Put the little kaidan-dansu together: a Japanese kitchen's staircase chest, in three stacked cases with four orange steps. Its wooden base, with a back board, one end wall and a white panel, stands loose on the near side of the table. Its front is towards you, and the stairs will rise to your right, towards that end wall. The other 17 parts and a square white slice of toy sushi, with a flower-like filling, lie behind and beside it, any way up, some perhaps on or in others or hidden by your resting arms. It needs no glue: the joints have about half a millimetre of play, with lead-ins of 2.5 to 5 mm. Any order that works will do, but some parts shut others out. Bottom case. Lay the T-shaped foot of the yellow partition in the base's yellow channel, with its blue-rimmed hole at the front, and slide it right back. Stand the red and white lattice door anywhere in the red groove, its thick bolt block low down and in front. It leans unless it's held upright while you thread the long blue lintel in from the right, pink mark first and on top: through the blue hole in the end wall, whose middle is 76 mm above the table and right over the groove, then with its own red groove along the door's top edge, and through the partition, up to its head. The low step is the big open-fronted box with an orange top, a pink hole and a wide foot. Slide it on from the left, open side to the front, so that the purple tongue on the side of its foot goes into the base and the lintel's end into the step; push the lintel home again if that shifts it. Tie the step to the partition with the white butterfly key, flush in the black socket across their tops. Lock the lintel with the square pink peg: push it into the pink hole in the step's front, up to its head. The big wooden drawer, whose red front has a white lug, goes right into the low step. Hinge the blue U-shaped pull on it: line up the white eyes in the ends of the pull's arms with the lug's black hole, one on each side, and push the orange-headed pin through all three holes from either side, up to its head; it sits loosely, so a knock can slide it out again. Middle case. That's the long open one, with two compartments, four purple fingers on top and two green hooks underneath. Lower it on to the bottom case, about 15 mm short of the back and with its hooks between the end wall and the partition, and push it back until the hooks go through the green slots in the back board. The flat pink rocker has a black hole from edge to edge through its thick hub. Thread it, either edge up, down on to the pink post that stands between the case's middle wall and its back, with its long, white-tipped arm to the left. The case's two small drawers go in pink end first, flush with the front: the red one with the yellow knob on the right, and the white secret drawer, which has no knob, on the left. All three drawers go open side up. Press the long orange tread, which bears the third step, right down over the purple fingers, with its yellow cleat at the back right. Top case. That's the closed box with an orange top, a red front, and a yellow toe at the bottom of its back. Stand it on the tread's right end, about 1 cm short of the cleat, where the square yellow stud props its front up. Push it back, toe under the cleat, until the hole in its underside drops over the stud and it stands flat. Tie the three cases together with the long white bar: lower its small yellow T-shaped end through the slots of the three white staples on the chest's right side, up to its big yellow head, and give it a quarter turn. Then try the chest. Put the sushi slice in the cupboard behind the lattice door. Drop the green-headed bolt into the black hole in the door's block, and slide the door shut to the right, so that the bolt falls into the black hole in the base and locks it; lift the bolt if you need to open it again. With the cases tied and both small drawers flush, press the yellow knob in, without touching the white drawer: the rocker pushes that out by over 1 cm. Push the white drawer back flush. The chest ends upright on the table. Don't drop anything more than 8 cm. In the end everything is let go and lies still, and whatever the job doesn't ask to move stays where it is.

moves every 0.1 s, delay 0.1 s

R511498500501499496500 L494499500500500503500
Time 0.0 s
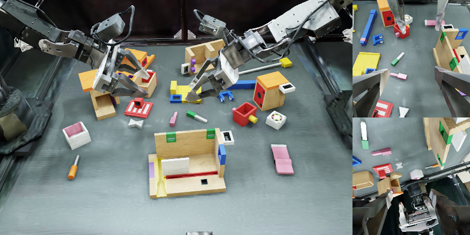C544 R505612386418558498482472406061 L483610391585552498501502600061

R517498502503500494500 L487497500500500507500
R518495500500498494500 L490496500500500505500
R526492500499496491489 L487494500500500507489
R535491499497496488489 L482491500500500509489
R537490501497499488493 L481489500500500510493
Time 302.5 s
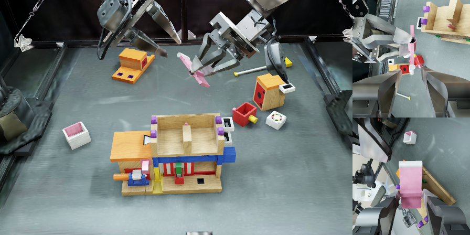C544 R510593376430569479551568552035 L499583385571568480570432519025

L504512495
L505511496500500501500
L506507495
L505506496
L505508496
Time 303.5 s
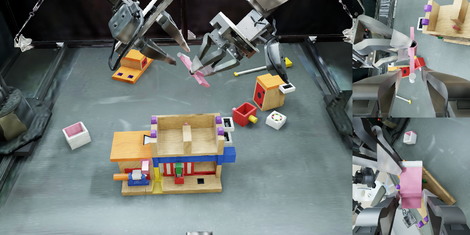C544 R510593376430569479551568552035 L503587383571567480570431518025

L504506496
L502504497
L501504497
L501504497
L501504497
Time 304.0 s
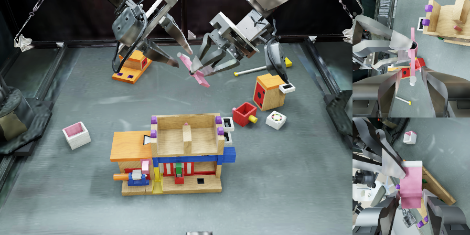C544 R510593376430569479551568552035 L504588383571567480570431519025

L500502498
hold
hold
hold
L500501499500500500474
L500500499500501499474
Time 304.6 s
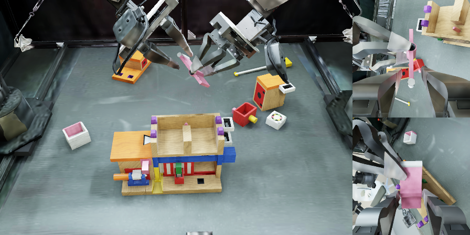C544 R510593376430569479551568552035 L505589382571568480571432519019

L500500500500501500487
L499501501501500500495
L499501500501500500495
L499501501501500500495
hold
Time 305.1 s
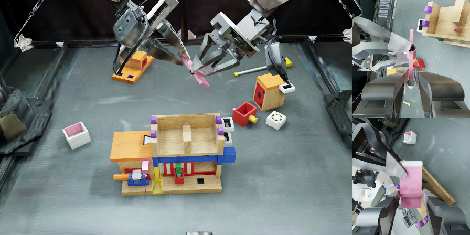C544 R510593376430569479551568552035 L505589382571568480570432519006

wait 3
R499501500500500500516
R500501500500500500516
R500500499500500500514
hold
hold
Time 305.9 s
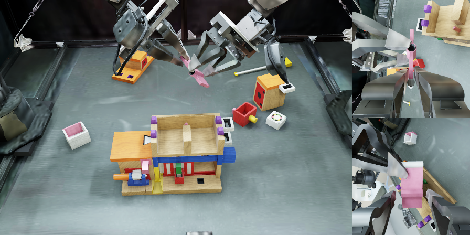C544 R510592376430568479551568553050 L505589382571568480571432518006

hold
R503502499 L498500500
R506503499 L495502500
R514496501 L494502496495494501495
R522488504 L495503492490487502495
R525484503499503498500 L495503488487484502495
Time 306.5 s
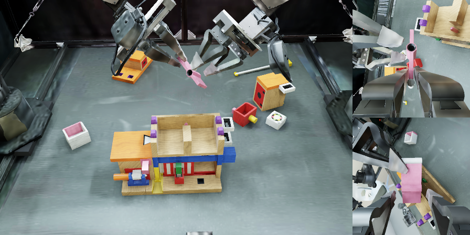C544 R512591376430568479550568553050 L503590382571568481570433525006

R526485503498505497500 L495503487488485502495
R522490504496511495500 L496503489488484502495
R520494506494516494500 L495503488488484502495
R520499505493519493500 L496503488488484502495
R522501504494519493500 L496503488489484502495
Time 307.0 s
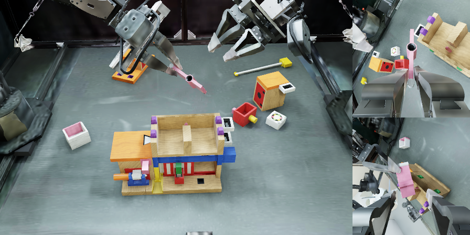C544 R521584379430570486562569538050 L501592377573567486561445557006

R524503503494518493500 L497503488489484502495
R525506502494518492500 L498502487489485501495
R526510502494518492500 L498503488489485501495
R526511502494519492500 L499503488490485502495
R526511502494519492500 L498505488490485502495
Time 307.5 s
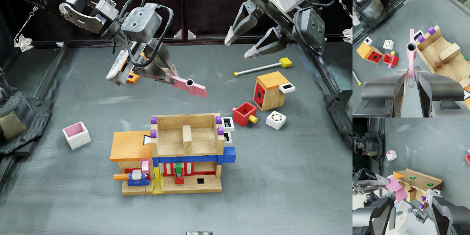C544 R530583381435576499575565507050 L499593371574567492544462582006

R526511502494518491500 L497506488489485503495
R525512503494518491500 L498505488489485502495
R525512503494519491500 L497506488489484502495
R525512502493519492500 L498506489489484502495
R526512502493519492500 L498507489490484503495
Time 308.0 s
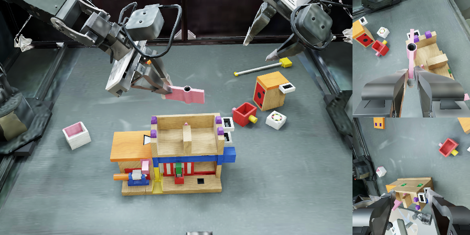C544 R540585383444583509579556476050 L496595366573568497520483596006

R526512503493519492500 L499509491490484503495
R526512503494519491500 L500508492489484502495
R525512503494519491500 L502513495493490501495
R525512503494519491500 L503517498498496500495
R525511502493519492500 L503514500
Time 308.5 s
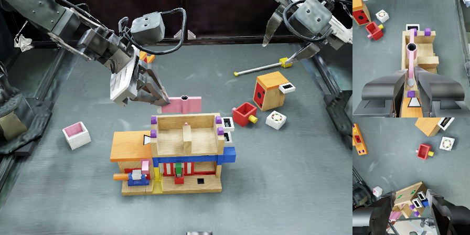C544 R549588384455588514573545448050 L495599363571571501499500600006

R526512502493519491500 L502510500
R526512502493519491500 L501505500
R526512503493519491500 L501503500
R526512504493520491500 L501504500
R526512505493521491500 L501503500
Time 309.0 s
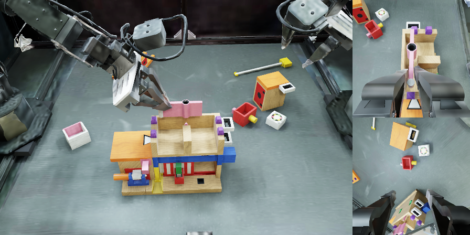C544 R561590385470594514555529422050 L496602363571571502498500600006

R526512505493521491500
R526511505493520492500
R526512505493520491500
R526512504492521491500
R524511504493519491500
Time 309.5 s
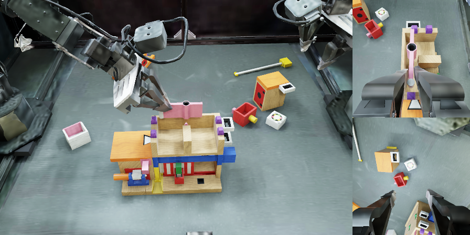C544 R571593386484598510530515406050 L496602363571571502498499600006

R522510504494517492500
R518509503495514494500
R512507502497508495500
R510507502498506496500
R511507502498507495500
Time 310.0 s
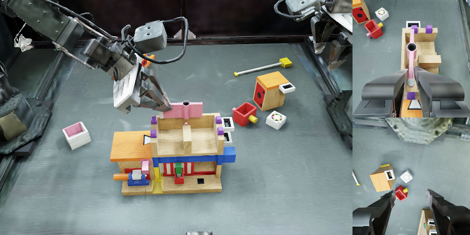C544 R577595388492600504511505401050 L496602363571571502498499600006

R512507502498508495500
R512507502498508495500
R511507502497508496500
R510506502498506496500
R507506502499504496500
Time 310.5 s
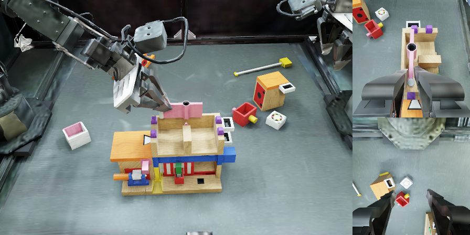C544 R581596388495600501500501400050 L496603363571571502498499600006

R504505501500502497500
R503505501
R503506501
R503506501
R502504501
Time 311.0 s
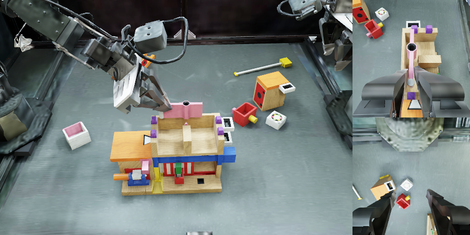C544 R582596388497600501498501400050 L496603363571571502498499600006

R501503500
hold
hold
hold
hold
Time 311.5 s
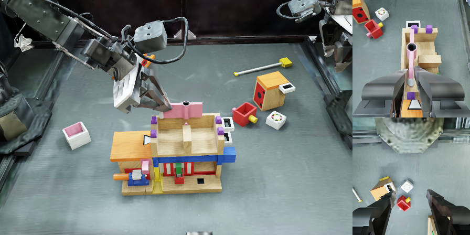C544 R582597388498600501497501400050 L496603363571571502498499600006

hold
L499503500499499499495
L500506500
L499508499
L498511500
L498509500
L498506500
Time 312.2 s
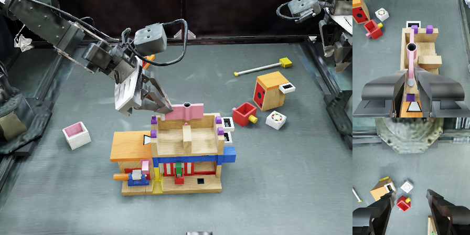C544 R582597388498600501497501400050 L496604363572570502497500600006

L498504500
L498503500
L498503500
L498503500
L498503500
L498502500
hold
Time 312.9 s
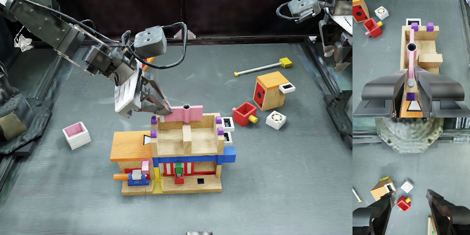C544 R582597388498600501497501400050 L496605363571570502497500600006

hold
hold
L500501500
L500502500
L500504500
L500506500
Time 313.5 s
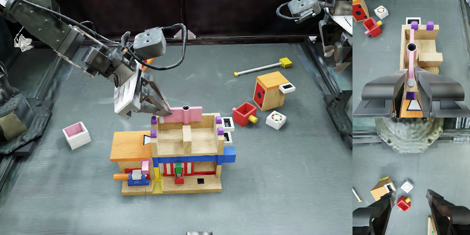C544 R582597388498600501497501400050 L496606363571570502498500600006

L500507500
L500507500
L500507501
L500509501
L501507501
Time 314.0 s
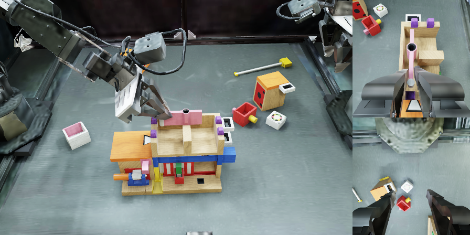C544 R582597388498600501497501400050 L495608363572570502498500600006

L501504501
L501501502
L501500502
L500501502
L500501502
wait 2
L500500501500499500515
L500500500500499500515
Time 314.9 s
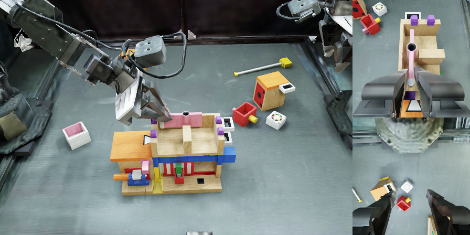C544 R582597388498600501497501400050 L496609363572570502498500600007

L500500501500499500512
hold
hold
hold
hold
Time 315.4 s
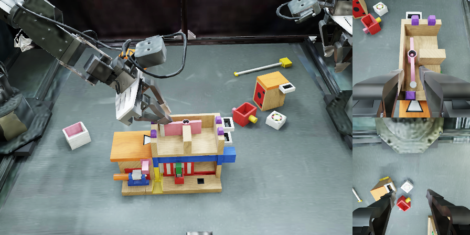C544 R582597388498600501497501400050 L496609363571570502497500600020

hold
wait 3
R499501500499499499500 L499498497500501499500
R498502501 L498494495500502499500
R486509505500493499500 L490488494
R475516510500488500500 L483482495
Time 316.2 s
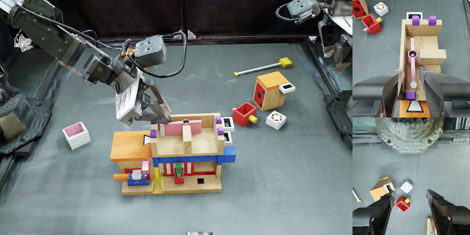C544 R582598388499600501499501400050 L495609363572570502497500600020

R478514508500491500500 L485485496
R475512510500491501475 L484483498499502501500
R470512511500487501475 L481479500499502503500
R468510512500488502484 L481478500499501504500
R470510512500489502500 L475487506499501508500
